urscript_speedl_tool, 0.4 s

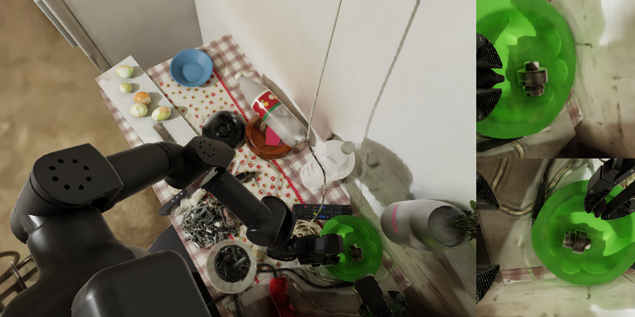R 386 904 -156, 28 94 18, 84 -33 42, 64. L 304 1007 -31, 73 68 -8, 3 -15 -99, 23. Camera 1063, 0 96 27, 100 0 0

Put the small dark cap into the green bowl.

speedl(in_tool([0.000, 0.000, 0.000, 0.00, 0.00, 0.00]), a=5) # right
rq_move(100) # right
speedl(in_tool([-0.008, -0.003, 0.036, -0.01, 0.00, 0.00]), a=5) # left
rq_move(255) # left
